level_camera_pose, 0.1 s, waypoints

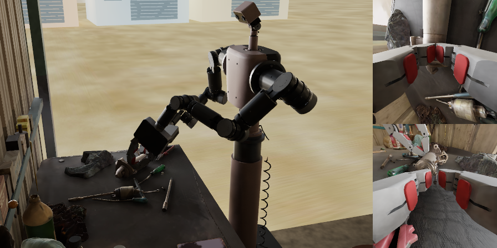R -212 823 1801, -42 25 -87, -90 -1 43, 22. L -251 801 1633, -51 81 28, 71 58 -39, 11. Base. Camera 856, 0 34 94, 100 0 0
R447706700458525413410499543022 L437700658449581528571558461011 B500500500

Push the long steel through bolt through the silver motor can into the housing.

R447706700458526413410500543024 L438701659450582528572557461011
